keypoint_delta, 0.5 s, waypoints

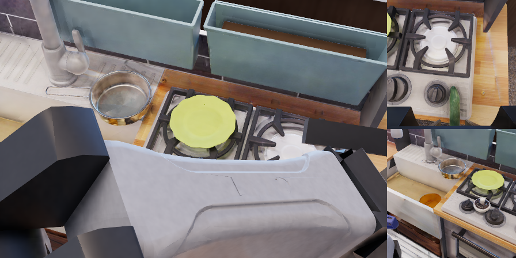R 146 563 212, 8 85 52, 98 2 -17, 36. Camera 628, 0 83 56, 100 0 0

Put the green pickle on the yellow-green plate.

R506522508503502498494502500
